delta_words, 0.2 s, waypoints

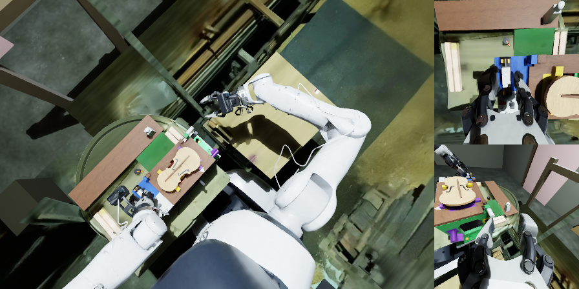R -48 839 226, -94 18 -28, -31 -18 93, 50. L -305 902 -111, -39 84 38, 69 -1 72, 30. Camera 1132, 0 99 10, 100 0 0

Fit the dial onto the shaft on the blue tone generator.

R right 0 tipaway 0 close 1 L right 1 up 1 tipaway 0 open 1
